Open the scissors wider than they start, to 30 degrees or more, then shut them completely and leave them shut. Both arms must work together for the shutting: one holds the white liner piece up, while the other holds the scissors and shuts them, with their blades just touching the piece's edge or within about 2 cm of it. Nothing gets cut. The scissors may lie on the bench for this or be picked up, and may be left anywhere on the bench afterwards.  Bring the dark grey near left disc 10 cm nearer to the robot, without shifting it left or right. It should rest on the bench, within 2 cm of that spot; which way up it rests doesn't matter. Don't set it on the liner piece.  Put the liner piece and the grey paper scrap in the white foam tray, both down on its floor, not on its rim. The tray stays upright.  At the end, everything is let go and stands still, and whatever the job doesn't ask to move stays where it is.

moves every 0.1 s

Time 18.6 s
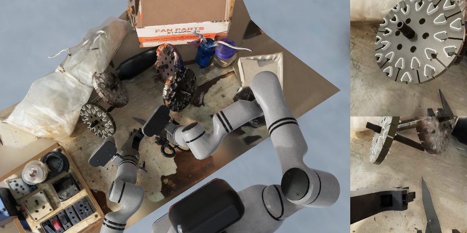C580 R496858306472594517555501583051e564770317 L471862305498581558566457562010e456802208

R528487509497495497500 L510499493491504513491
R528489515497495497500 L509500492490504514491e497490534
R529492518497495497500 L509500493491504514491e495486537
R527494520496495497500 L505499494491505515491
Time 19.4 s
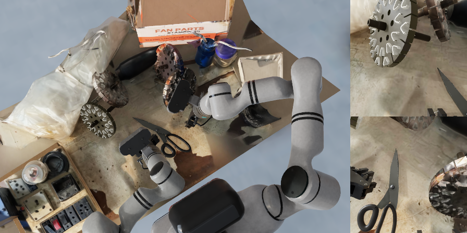C580 R517854319481598505538503593051e583758322 L478863300475588540579495561010e462796230

R524503524498493493500 L499505499497502505491
R522503525498493493500 L498507500
R520505523499492492500 L500505500500500501516
R519507524500492492500 L500503499500500500516e491489510
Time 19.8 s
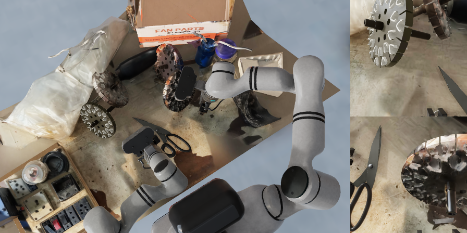C580 R529856330493600501525501597051e583756323 L478866299472588538580500560017e462794233

R514508517500492493500 L500500499500500500513e489485513
R510509513500494494500 L497497502
R503505505499496497500 L498490501500501501500
R498501500 L498484499499502501500e490485511
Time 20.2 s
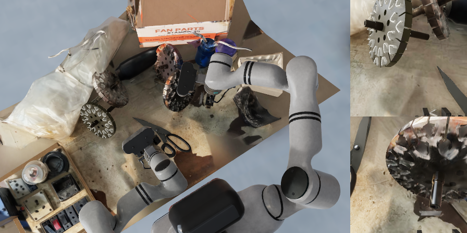C580 R533859335500600500518500598051e580757323 L478864299472588538580500560025e459790236

R497500498 L494476499497507502516e482477515
R497500499 L491472500496511503516
R497500499 L486471501496514503510
R497500499 L484473501495517503500
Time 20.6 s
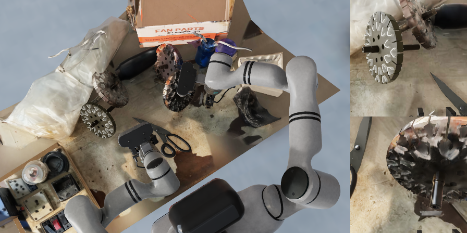C580 R533859335500600500518500598051e580757323 L476853299477590537590505543040e450781241

R497500499 L479475502495517504500
R497500499 L479477502495517504500
R497499500 L479479503495517503500
R498499500 L478481504496517503500
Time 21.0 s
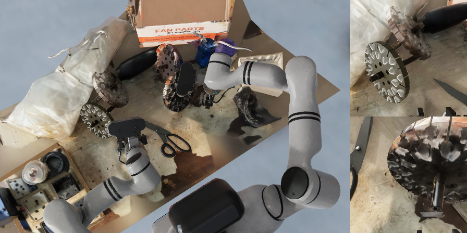C580 R532859335500600500517500598051e580757323 L469844300483592536598512517040e441772240

L476484505496517504500
L476486504495517504500
L476487505495517503500
L476488505496517503500
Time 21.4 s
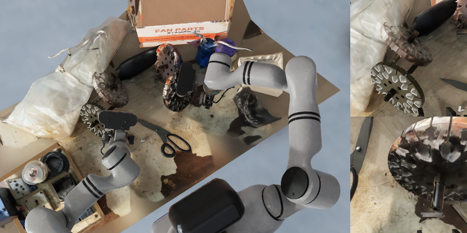C580 R532859335500600500517500598051e580757323 L461839301487593533598516493040e434764238

L476490505496517503500
L477492506495517503500
L477494506496517503500
L478495506496517503500
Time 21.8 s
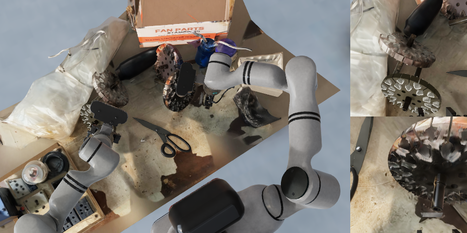C580 R532859335500600500517500598051e580757323 L453836303491595530592519465040e430758235

L478499506496516503500
L481500506496515503500
L489501504497509502500
L492502503498507502500
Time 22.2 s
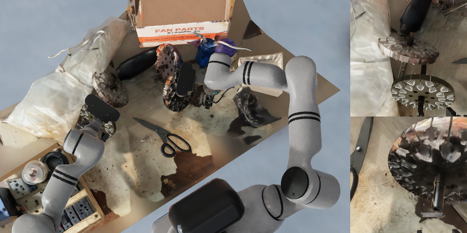C580 R532859335500600500517500598051e580757323 L445836306493596526581521445040e430755236

L493505503498509502500
L493506502498509502500
L494505502498507501500
L497503501499504501500
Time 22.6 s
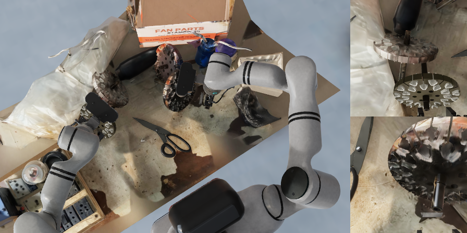C580 R532859335500600500517500598051e580757323 L443837307494597525574521436040e430755236

L498504502499504501500
L497505502498506501500
L496506502498507501500
L498505501499505501500
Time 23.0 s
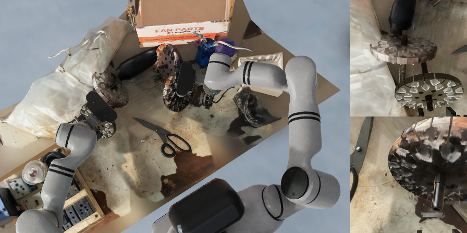C580 R532859335500600500517500598051e579757323 L441839308495597524568521430040e431756238

L500503500
hold
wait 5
R494507501500501500500 L498509501499497501500
R488514502500503500500 L498519503498495501500
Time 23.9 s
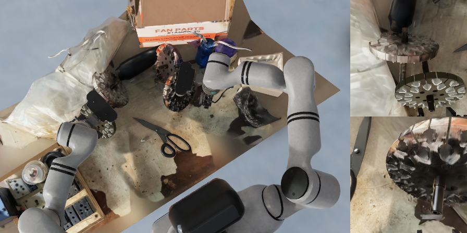C580 R532859335500600500518500598051e579757323 L440841308494597523569521430040e432756238

R486518502 L500523504498497500500
R486518502500502500500 L501522505
R491514501 L500517504
R495510499 L501513502
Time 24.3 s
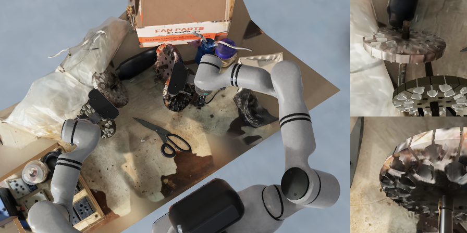C580 R526866336499600500522501598051e572762321 L440849310493598521570520432040e436760241

R499506500 L500507500500500500461
R500505501 L500504499500500500461
R501503501 L500501499500499500473
R501502500 L500501499500499500487
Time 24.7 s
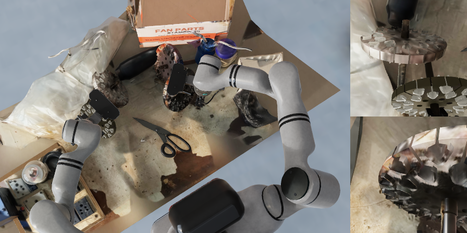C580 R526867336499600500522501598051e572763321 L440850310493597521570520432015e437761242

R501501500501500499495 L500501499500500500487
R502501501501500499495 L500501499500500500487
R501501500500499500492
R501501501500499500492
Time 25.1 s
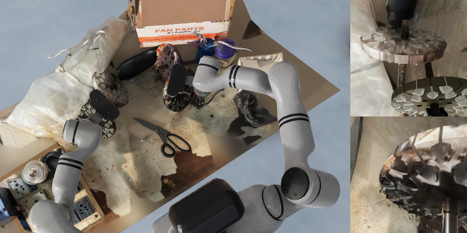C580 R526868336500600500521500598044e571763321 L440850310492597521570520432014e436761241

R501501501500500500492
R501500500500500500492
R501500500500500500492
R501501500500501500495
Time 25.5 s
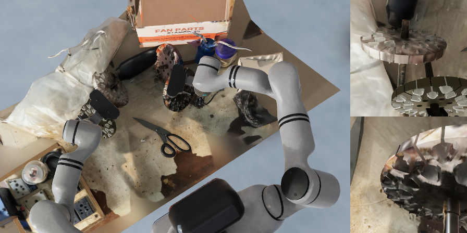C580 R526868336500600500521500598041e571763321 L440850310492597521570520432014e436761241

R501501501500501500495
R501501501500500500506
L500500500499499500490
L501497501496499502490
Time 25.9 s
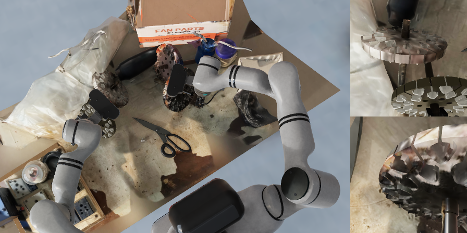C580 R526868336500600500521500598041e571763321 L440850310492598520571520432014e438761243

L503494502494500504490
L504491504493501505490
L505490505494502505490
R502497500 L505492504497501503490
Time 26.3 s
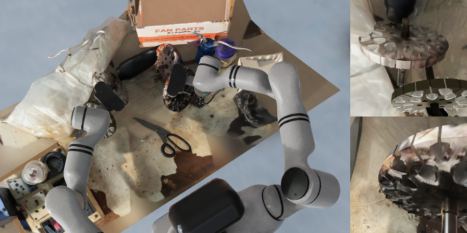C580 R526868336500600500521500598041e572763321 L441849310486598511570518431014e445759249

R504494501 L503495503
R507488503 L501497503
R509486505 L500497503
R509487505 L500497503
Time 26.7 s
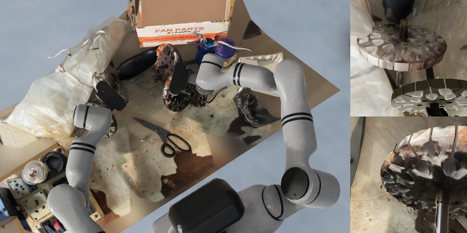C580 R528864336500600500521500598041e574761322 L441848310486598511570517430014e446758250

R506492504 L500497503
R505493503 L500497503
R505493503 L500497503
R506493504 L500497503
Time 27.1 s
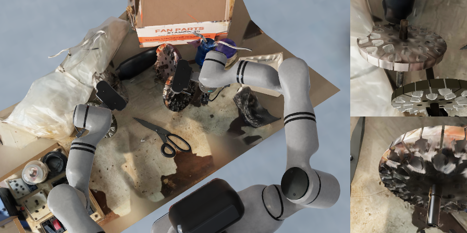C580 R530861337500600500521500598041e576759322 L441848310486598511570518430014e446758250

R506493503 L500497503
R505493502 L500498502
R505493503
R503496502
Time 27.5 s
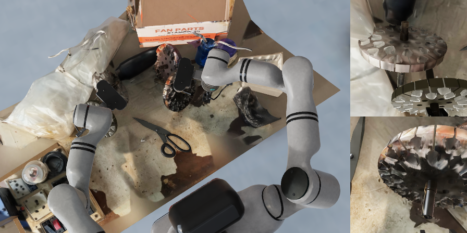C580 R531859338500600500521500598041e578757323 L441848311486598511569518430014e446758250

R502498502
hold
hold
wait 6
R507493501501505500500 L503500494500501500490
